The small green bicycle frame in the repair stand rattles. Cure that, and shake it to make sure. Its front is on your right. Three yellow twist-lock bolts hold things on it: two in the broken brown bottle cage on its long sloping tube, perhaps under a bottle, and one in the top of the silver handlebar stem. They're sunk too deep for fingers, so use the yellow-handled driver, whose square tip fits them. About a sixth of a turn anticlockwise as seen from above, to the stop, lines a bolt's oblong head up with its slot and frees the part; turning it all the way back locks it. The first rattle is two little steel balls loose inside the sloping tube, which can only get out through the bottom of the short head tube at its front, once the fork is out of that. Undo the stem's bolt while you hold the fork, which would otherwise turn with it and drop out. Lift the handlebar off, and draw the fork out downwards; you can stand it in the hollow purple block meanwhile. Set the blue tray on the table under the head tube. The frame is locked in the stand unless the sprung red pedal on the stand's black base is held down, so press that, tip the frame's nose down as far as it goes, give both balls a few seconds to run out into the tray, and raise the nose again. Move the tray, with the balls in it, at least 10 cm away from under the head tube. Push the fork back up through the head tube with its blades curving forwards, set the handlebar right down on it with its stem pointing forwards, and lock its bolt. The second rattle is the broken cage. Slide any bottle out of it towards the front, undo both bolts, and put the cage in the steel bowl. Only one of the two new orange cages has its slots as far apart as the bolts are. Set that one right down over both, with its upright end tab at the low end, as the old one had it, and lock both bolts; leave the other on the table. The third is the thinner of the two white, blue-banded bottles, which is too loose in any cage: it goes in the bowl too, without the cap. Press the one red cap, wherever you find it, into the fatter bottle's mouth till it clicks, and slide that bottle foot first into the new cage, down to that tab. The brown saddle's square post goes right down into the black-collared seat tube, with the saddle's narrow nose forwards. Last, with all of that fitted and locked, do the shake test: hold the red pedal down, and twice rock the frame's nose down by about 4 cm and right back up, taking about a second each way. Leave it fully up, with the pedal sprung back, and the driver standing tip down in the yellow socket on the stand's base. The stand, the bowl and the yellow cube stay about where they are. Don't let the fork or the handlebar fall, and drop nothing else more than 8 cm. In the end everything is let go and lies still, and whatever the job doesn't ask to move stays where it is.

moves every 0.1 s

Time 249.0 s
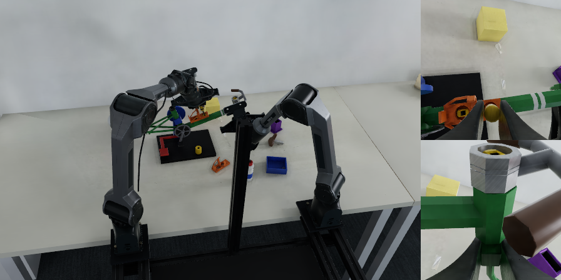C541 R528718534499531595594468511016 L491703527524579557595470500013

L500497499509523502490
L500497499509524502490
L500498498509524502490
L500498498509524502490
L501498498509524501490
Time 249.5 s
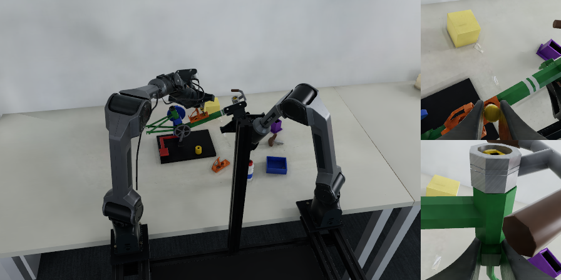C541 R528718534499531595594468511016 L492703527542573553590474465013

L501498498509524501490
L501498498508523501490
L501498497508523502490
L501498497508523502490
L501498498508524502490
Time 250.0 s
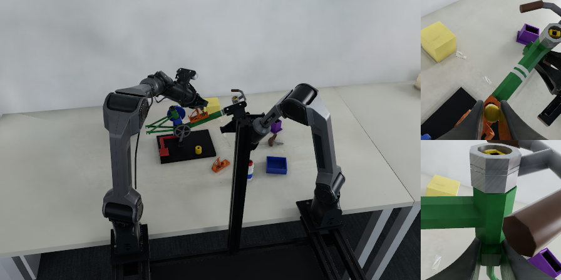C541 R528718534499531595594468511016 L492703527557569545573482435013

L501497498508524501490
L501498498508524501490
L500498498508524501490
L500497498508524501490
L500498499505516501490
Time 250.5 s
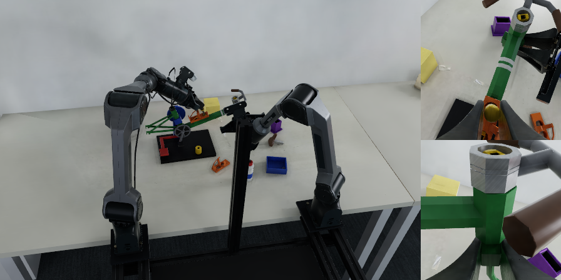C541 R528718534499531595594468511016 L493703527569566530547491412013

L500498499502508500490
L500497499498494499490
L501496499495485498490
L497489499495484498490
L493482498496487499490
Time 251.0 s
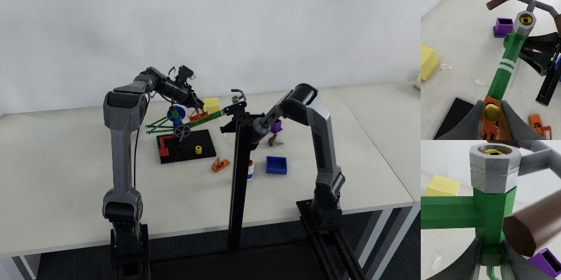C541 R528718534499531595594468511016 L492701527567566533554488416013

L489471493498489500490
L486463488499489500490
L482456481499485500490
L480455474498480500490
L479466475495477500490
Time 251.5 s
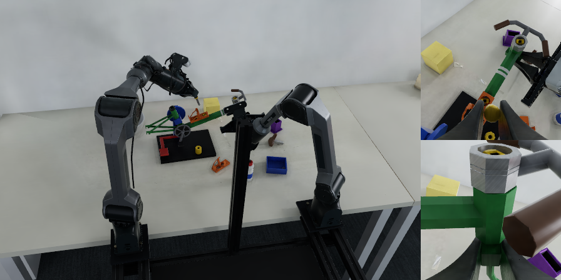C541 R528718534499531595594468511016 L486685521559567545568487428013

L479476481494475500490
L482489489492475499490
L485498494491475498490
L489507500491475497490
L492511504491475497490
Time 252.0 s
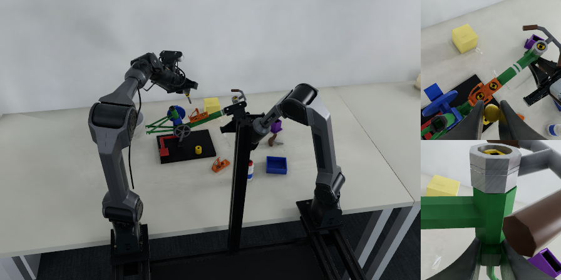C541 R528718534499531595594468511016 L480681517543573553588480456013

L495516508491475497490
L497521511491475497490
L499526514491476497490
L501528516492476496490
L501518512496483497490
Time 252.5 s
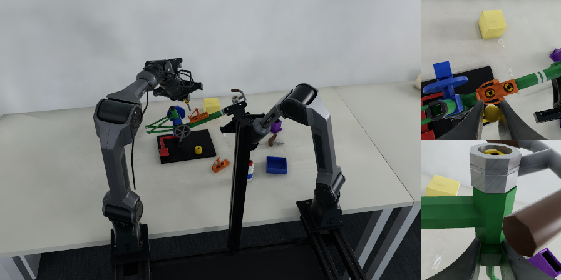C541 R528718534499531595594468511016 L479692520528580553596473490013

L503514512498484497490
L504512511499485497490
L504513511499484497490
L504511510501488498490
L505508508502491498490
